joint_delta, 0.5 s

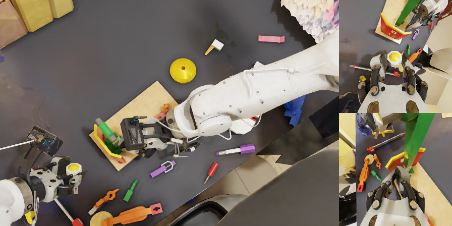R joints -5 -56 -30 -93 -13 -5 -6, 404 50 86, 25 85 -46, 94 -33 -10, 0. L joints -34 -51 68 -94 -13 -34 -5, 412 174 138, 6 -63 -78, -84 -46 31, 37. Camera 208 46 1001, 22 -15 -96, -56 -83 0

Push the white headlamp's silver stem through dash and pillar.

L513575489449347577476463
